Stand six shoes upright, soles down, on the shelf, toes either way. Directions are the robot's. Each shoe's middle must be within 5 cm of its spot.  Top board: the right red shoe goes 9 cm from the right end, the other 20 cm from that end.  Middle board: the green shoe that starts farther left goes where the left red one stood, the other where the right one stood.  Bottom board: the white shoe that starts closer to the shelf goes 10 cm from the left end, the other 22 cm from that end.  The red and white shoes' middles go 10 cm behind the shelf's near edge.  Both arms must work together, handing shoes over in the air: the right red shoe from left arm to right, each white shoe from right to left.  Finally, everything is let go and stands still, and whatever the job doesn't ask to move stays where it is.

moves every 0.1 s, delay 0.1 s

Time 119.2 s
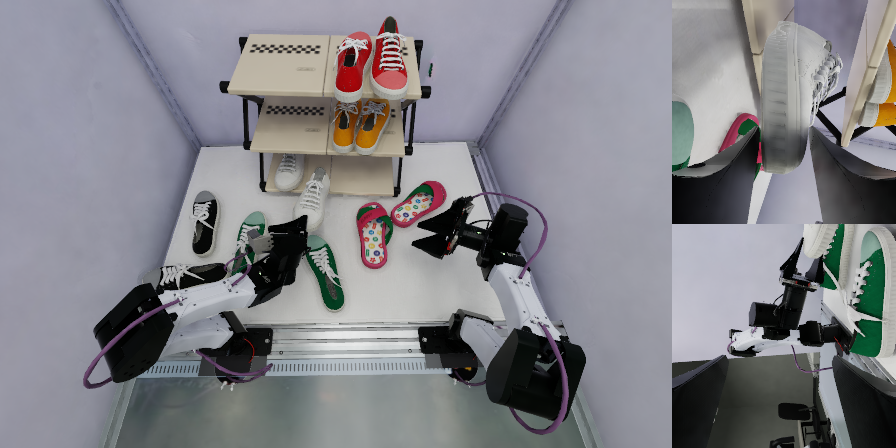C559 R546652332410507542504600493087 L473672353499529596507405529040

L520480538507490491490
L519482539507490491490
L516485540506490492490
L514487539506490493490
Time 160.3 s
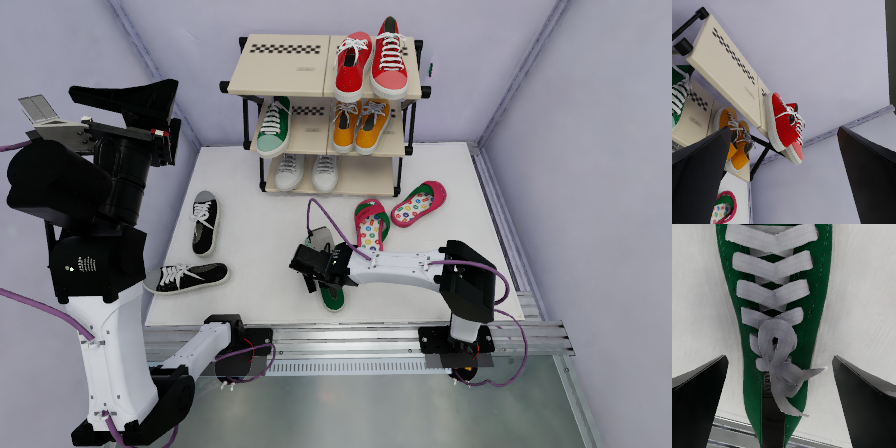C559 R490696321484586548595499532087 L433564345501481598544412483087

R495522510499500501500
R496517507
R497513505
R497510503498499500460
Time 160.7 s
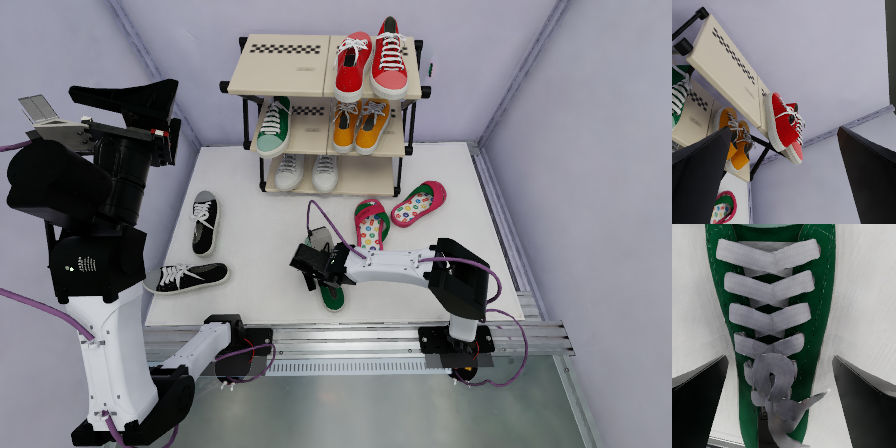C559 R489700323484586549595499532087 L433564345501481598544412483087

R497509502498499500460
R498509502498500500460
R498509502498500500460
R498509502498500500460
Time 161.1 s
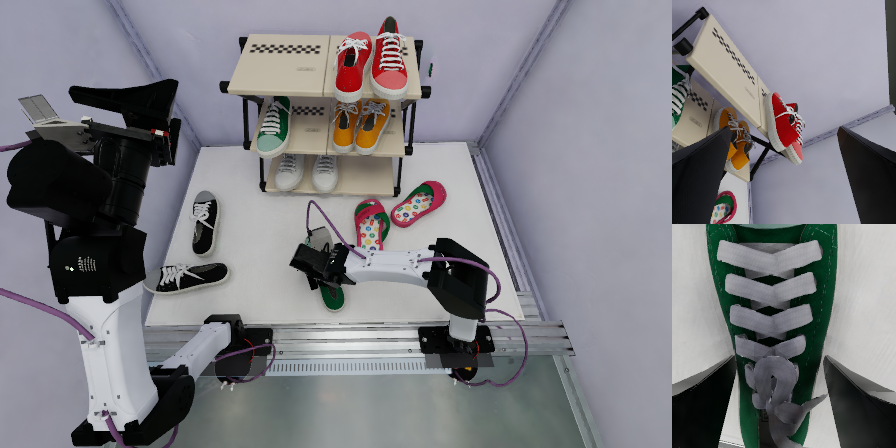C559 R489701323484586549595499532072 L433564345501481598544412483087

R498508502498500500460
R505495499497500497490 L508507498498506501500
R512483496496500494490 L515515495496512501500
R509469497496498495490 L520523493494517501500
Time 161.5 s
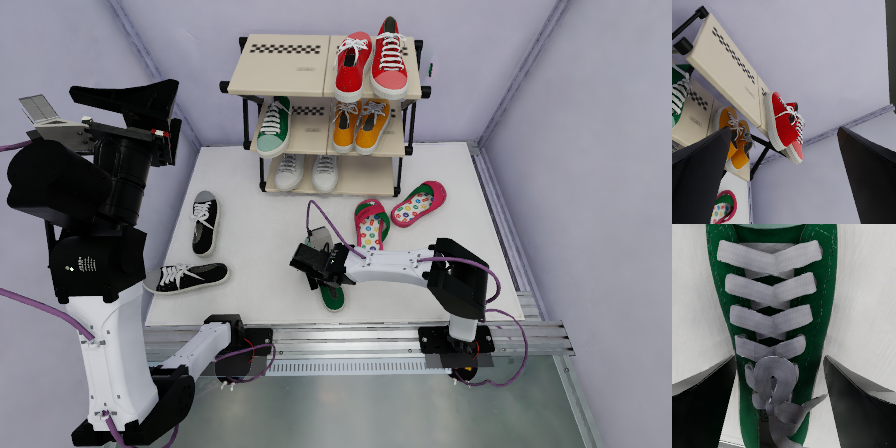C559 R489700323485587548595499532072 L434566345503483598544412483087

R505455497497497496490 L523527492492519501500
R498452499499496500490 L522521491494517500500
R493443503502491505490 L522523490494518500500
R494439505503486508490 L521529490493519500500
